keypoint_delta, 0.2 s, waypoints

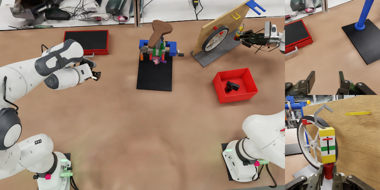R 605 1116 903, -94 21 27, 28 3 96, 21. L -270 1025 601, 30 77 56, 89 0 -46, 50. Camera 1267, -1 91 41, 100 1 0

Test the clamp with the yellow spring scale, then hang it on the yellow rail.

R509495512505500518494499479 L500499501496501501504501497
